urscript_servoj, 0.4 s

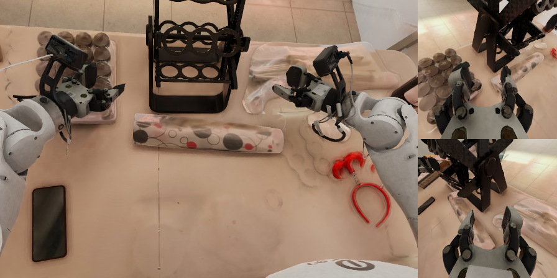R joints -65 -62 70 -85 -45 -30 33, 534 -116 193, 58 72 -36, 71 -68 -21, 64. L joints 75 -48 -76 -82 39 -34 -19, 518 288 194, 70 -60 -38, -58 -79 18, 62. Camera 149 199 859, 33 -18 -93, -5 -98 17
servoj([-1.1343, -1.0867, 1.2291, -1.4770, -0.7795, -0.5237, 0.5740]) # right
rq_move(120) # right
servoj([1.3038, -0.8321, -1.3322, -1.4229, 0.6779, -0.5951, -0.3251]) # left
rq_move(124) # left

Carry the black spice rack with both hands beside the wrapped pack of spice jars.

servoj([-1.1365, -1.0857, 1.2286, -1.4741, -0.7738, -0.5218, 0.5839]) # right
rq_move(119) # right
servoj([1.3096, -0.8469, -1.3513, -1.4184, 0.6885, -0.6040, -0.3426]) # left
